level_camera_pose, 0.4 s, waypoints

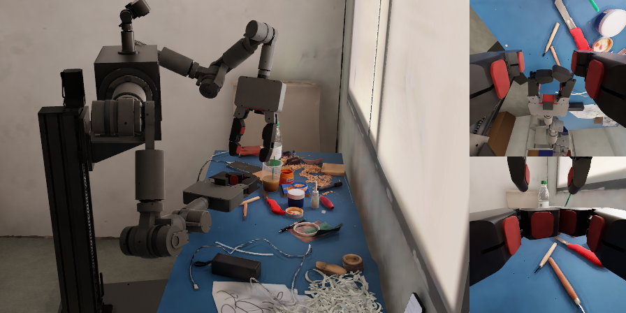R 31 762 1882, 45 4 89, 89 -1 -45, 0. L 54 700 1931, -17 94 -29, 87 1 -49, 105. Camera 884, 0 34 94, 100 0 0
R508690721545504589589499455000 L513675733483594471587501451105

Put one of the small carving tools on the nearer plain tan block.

R508694714533515593594498467036 L513674732484594471587500451105
